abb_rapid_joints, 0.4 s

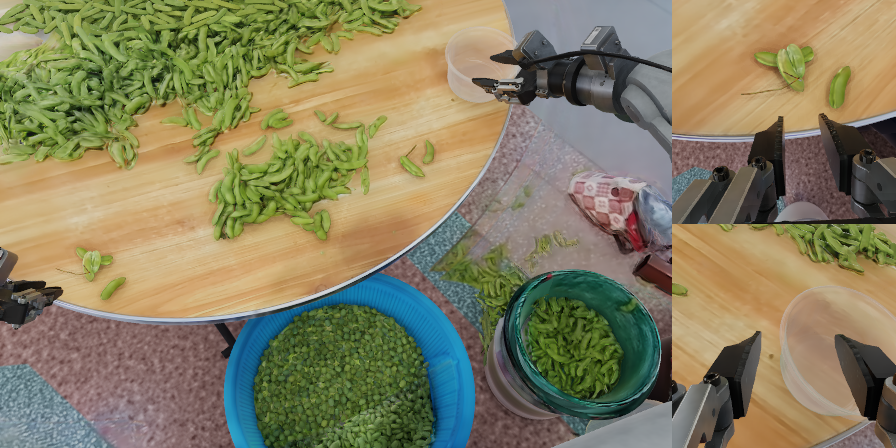R joints -28 25 0 88 40 -30 -27, 660 -361 109, 76 30 -57, 52 -81 26, 50. L joints 103 14 -56 -98 -75 34 28, 512 369 76, 41 -32 -86, -61 -80 1, 22. Camera 111 80 830, 44 -15 -89, -31 -95 0
T_ROB_R: MoveAbsJ [-27.9,24.5,-0.4,87.7,40.5,-30.4,-27.3], vmax, fine, tool0;
T_ROB_R: g_MoveTo 49.8;
T_ROB_L: MoveAbsJ [103.0,14.5,-56.1,-97.7,-75.1,34.2,28.1], vmax, fine, tool0;
T_ROB_L: g_MoveTo 22.5;

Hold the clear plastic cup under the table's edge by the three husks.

T_ROB_R: MoveAbsJ [-25.1,24.1,-4.4,86.8,41.9,-29.4,-26.4], vmax, fine, tool0;
T_ROB_R: g_MoveTo 49.5;
T_ROB_L: MoveAbsJ [101.1,16.9,-52.4,-97.0,-76.7,32.6,28.1], vmax, fine, tool0;
T_ROB_L: g_MoveTo 22.1;
